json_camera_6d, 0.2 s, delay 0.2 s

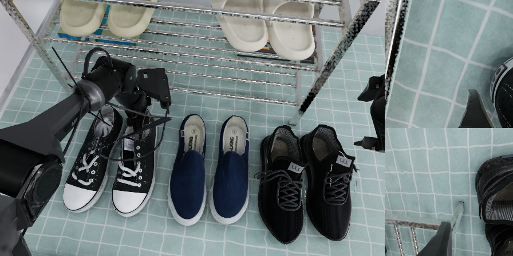R 350 -15 566, 1 19 98, -18 97 -18, 90. L -134 -34 745, 4 32 95, 15 93 -32, 45. Camera 690, 0 -46 -89
{"right": {"position": [0.350, -0.015, 0.566], "rotation": [0.983, 0.178, -0.047, -0.184, 0.966, -0.180], "gripper": 0.090}, "left": {"position": [-0.134, -0.034, 0.745], "rotation": [0.988, -0.157, 0.012, 0.152, 0.934, -0.322], "gripper": 0.045}}

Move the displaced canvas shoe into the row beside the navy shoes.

{"right": {"position": [0.350, -0.015, 0.566], "rotation": [0.983, 0.178, -0.048, -0.184, 0.966, -0.181], "gripper": 0.090}, "left": {"position": [-0.137, -0.046, 0.708], "rotation": [0.988, -0.154, 0.006, 0.148, 0.938, -0.314], "gripper": 0.045}}
